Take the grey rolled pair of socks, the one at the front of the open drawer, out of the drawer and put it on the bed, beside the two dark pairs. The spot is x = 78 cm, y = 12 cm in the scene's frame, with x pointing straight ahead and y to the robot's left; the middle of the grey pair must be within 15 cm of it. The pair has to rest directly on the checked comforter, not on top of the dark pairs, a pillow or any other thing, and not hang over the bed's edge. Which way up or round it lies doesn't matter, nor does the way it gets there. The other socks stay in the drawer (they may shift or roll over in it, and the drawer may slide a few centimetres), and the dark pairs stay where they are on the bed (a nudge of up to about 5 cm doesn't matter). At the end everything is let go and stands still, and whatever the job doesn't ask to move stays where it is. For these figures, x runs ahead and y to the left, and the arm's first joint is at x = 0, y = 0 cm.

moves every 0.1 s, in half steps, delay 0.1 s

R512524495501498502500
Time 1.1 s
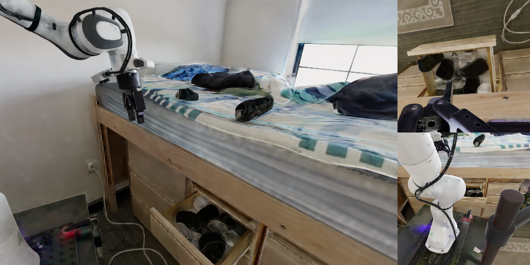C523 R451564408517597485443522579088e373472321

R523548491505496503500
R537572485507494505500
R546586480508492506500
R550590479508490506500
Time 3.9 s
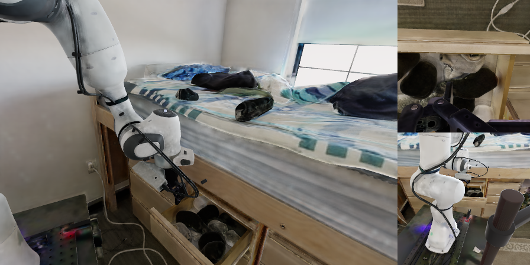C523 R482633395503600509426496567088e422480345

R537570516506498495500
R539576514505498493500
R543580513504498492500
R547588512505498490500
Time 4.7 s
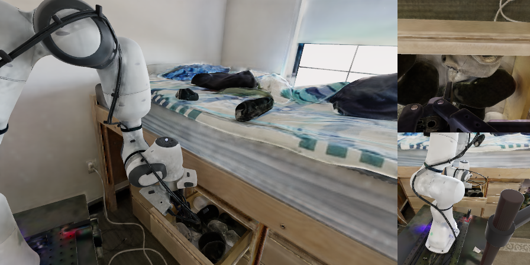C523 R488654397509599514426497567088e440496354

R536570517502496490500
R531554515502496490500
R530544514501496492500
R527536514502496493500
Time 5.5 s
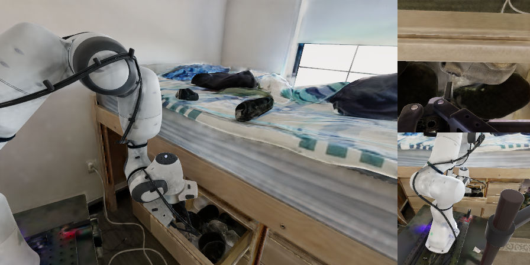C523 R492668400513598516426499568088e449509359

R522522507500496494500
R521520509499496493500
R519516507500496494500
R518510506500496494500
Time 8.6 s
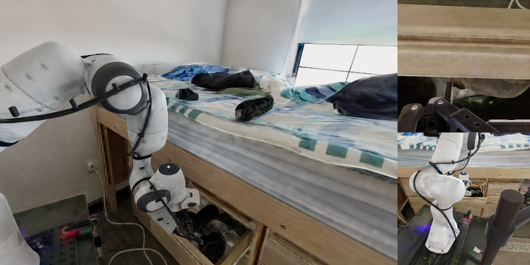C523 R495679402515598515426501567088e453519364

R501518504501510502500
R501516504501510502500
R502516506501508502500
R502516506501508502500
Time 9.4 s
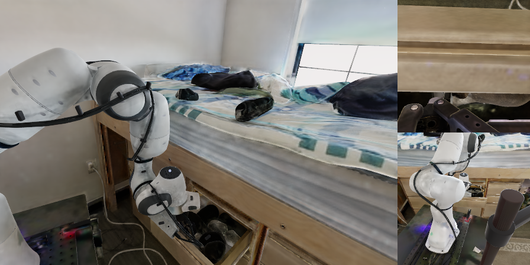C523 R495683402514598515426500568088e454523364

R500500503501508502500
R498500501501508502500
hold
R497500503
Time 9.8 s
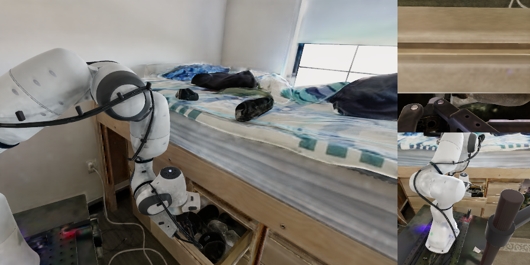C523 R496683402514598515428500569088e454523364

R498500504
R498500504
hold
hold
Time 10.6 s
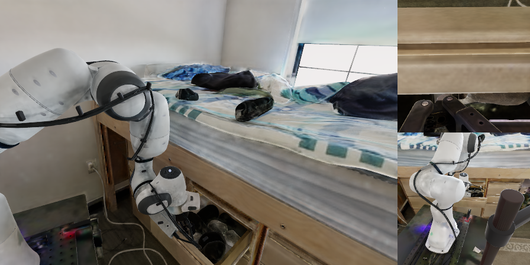C523 R495683403514598515429499570069e454523365

R500500500500500500460
R499500498500500500460
R500500497500500500460
R500500497500500500460
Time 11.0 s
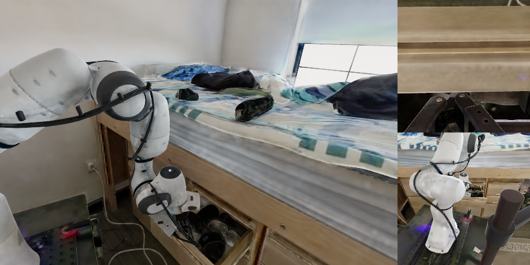C523 R495683403514598515429499570054e454523365

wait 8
R497470497
R497442497
R496394495
R491352492
R481322487
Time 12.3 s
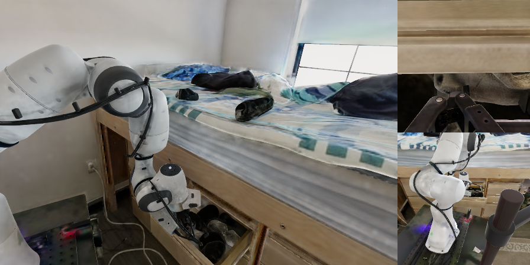C523 R497678404516597516429500571054e452519364

R476356484
R466354479497498505490
R460352474497498505490
R455338472495500507490
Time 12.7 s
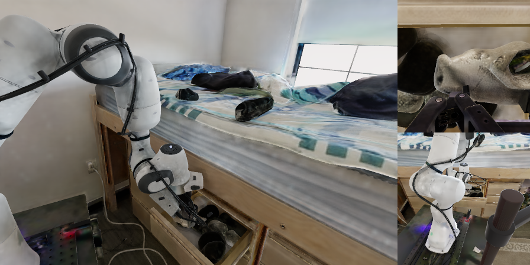C523 R498658403516597516429500570054e443502358

R453324472495500507490
R458362475497500505490
R454360474
R454358474
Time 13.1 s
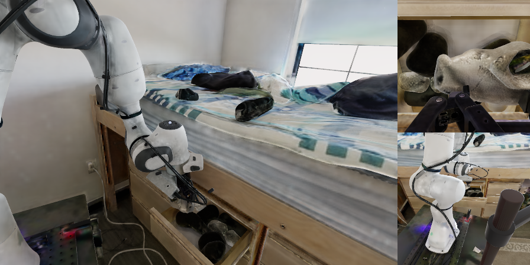C523 R496637402515598515429500570054e430487351

R455344475497500505490
R459326480
R462318483
R464318486
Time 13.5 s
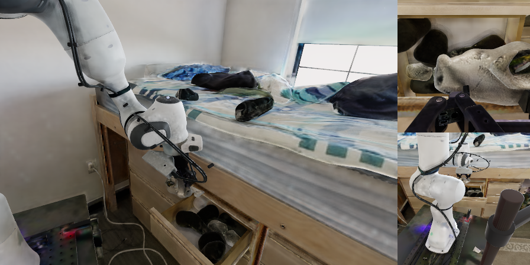C523 R493617401513598515428499570054e415477342

R464322489
R467326489
R471326493
R476326497497500500490
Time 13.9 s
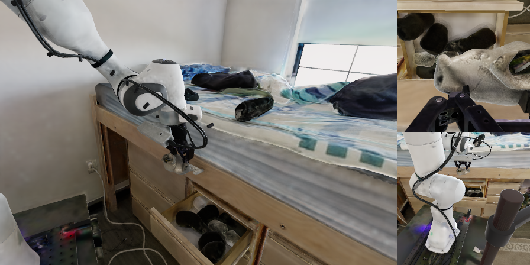C523 R490592400513598514428499570054e397471332

R480328498
R482330500
R483332499
R491334505
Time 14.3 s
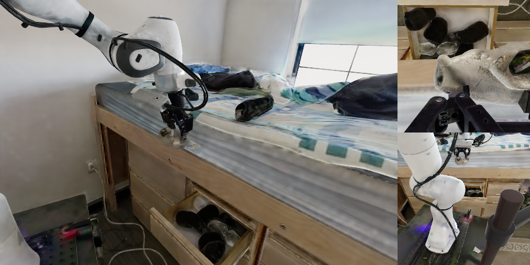C523 R488567401513598515428499569054e385470325

R499334511
R513342528
R528348542494502500490
R549370566495502497490
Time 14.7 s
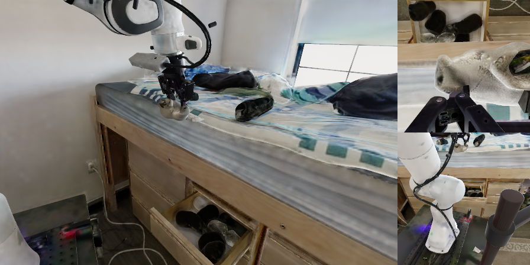C523 R488543404514598517428498569054e382471323

R568390586496502495490
R578426591
R579454590496502498490
R577470584
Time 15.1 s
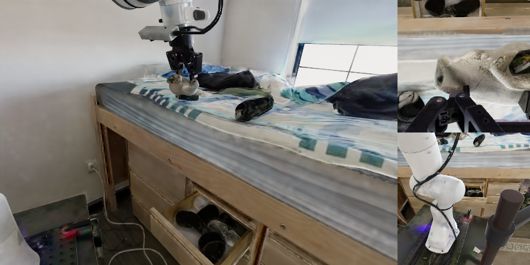C523 R495527416517597518428499569054e389470328

R560480562
R557484561496502498490
R559486566
R562486573497502497490
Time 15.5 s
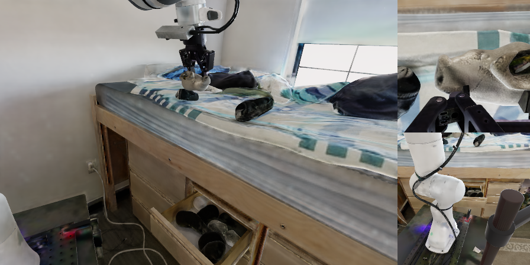C523 R504525426517597519428499569054e401472336

R550488562
R554492564497502497490
R557494567
R562492573496502495490
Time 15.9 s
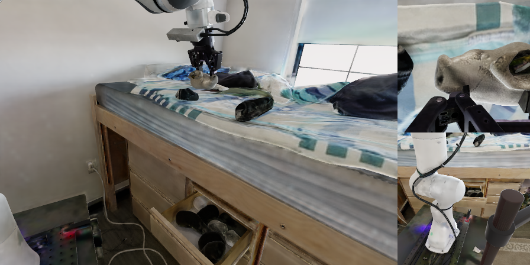C523 R511525436518596520428499570054e410475342

R552492561
R554498564497502497490
R558500569499502496490
R563502575500502494490
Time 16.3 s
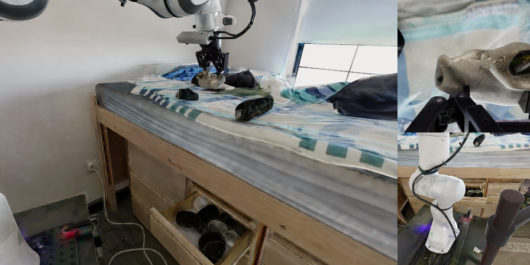C523 R518526445520596521428499569054e419480348

R552502561
R551518559
R547526555
R544532552
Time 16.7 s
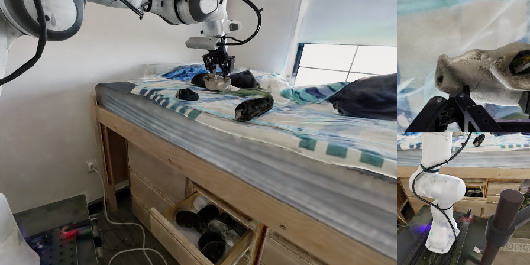C523 R525529454521595523428499569054e426486355

R539530546
R531520534
R524516522
R517512514495502497490
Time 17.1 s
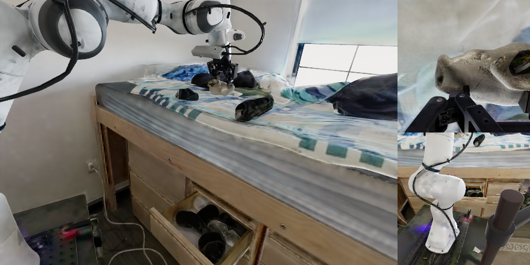C523 R530536460521595523428499569054e432493360

R512510508495502497490
R509508508496502495490
R508508506496502495490
R509508508496502495490
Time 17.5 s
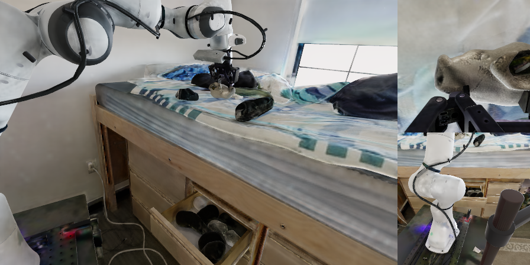C523 R531539462520595523428499569054e434495362

R509508508498502494490
R511508509498502494490
R509504508498502494490
R508498506498502494490
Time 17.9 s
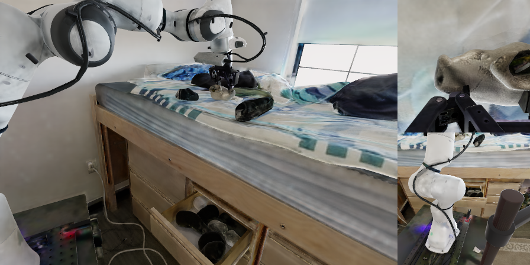C523 R532541462519596522428498569054e435496362

R507494505498502494490
R507492505498502494490
R507490505498502494490
R507490505498502494490
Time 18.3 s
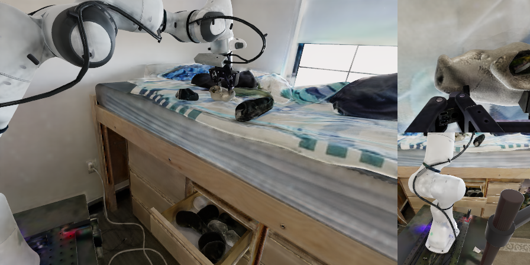C523 R532542462519596522428499569054e435496363

R507492505498502494490
R505494503
R504498502
R504500499
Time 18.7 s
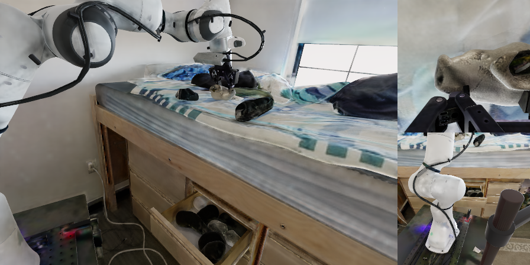C523 R532541463522595521428501570054e435497363

R504502499
hold
hold
hold
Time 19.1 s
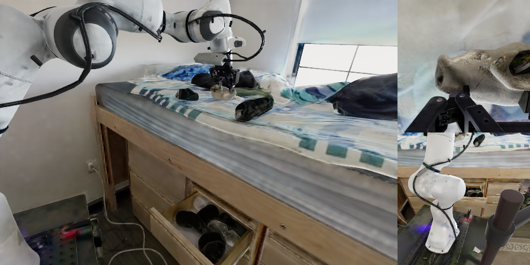C523 R533541463522595521429501570054e435497363

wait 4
R499506498
R499512498
R499514498
R499516498
R497518497
R496518498
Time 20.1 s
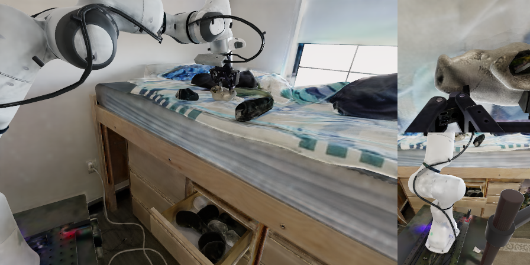C523 R533542463522595521429501570054e435497364

R495518497
R493520495
R495520494
R494520492
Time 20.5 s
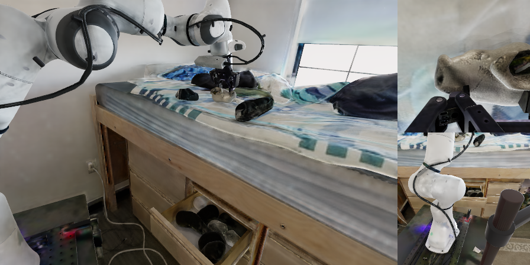C523 R534544464522595521428501570054e435498364

R494520492
R494518492
R492518491
R492518491
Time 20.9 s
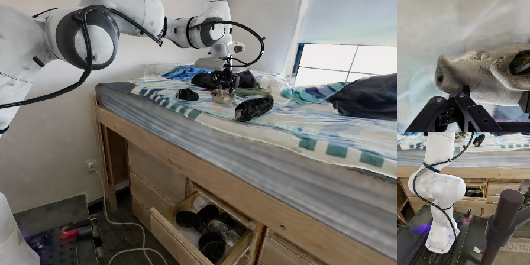C523 R534545464523595521428501570054e435498364

R492518491
R491518489
R491518489
R491516489
R491516489
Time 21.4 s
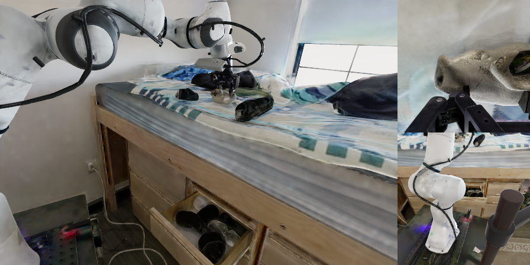C523 R534546464523595522428501570054e435497364

R490516488
R490516488
R490516488
R500500500500500500490
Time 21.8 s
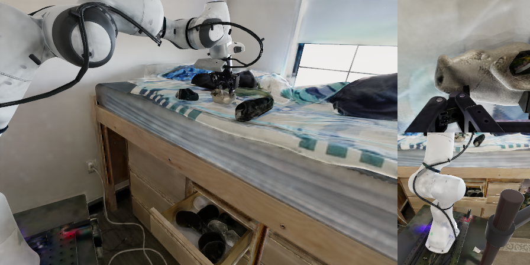C523 R534546464524594522429502570054e434496363

hold
hold
hold
R500500500500500500534
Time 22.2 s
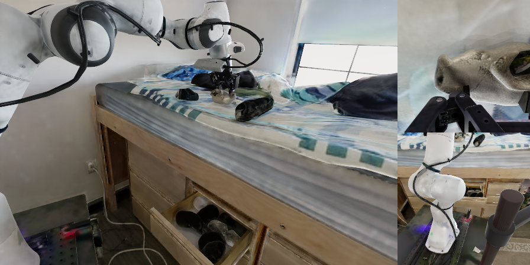C523 R534546464524594522429502570054e434496363

R500500500500500500534
R500500500500500500534
R500496500500500500525
R499486498500500500516
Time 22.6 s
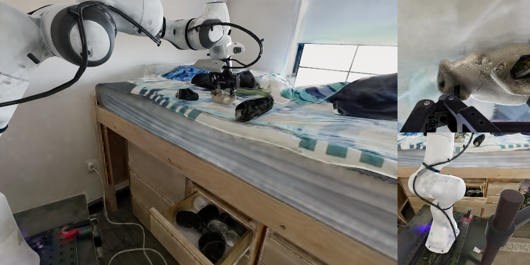C523 R534546464524595522429502570076e434496363

R497476497500500500507
R489452491
R484430485
R475404477
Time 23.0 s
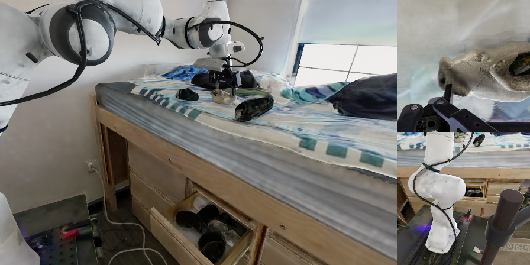C523 R534544464525594523429502570088e434495362

R468386472
R467386473
R466392476
R476428487
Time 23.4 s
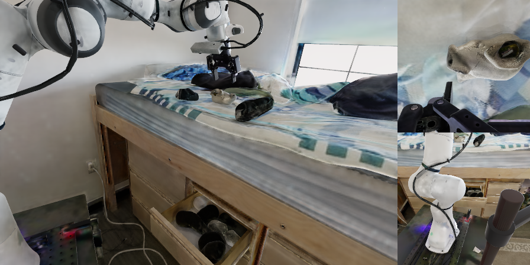C523 R530529460526594522429503571088e431492360

R485460495
R491486502
R494498505
R494498505
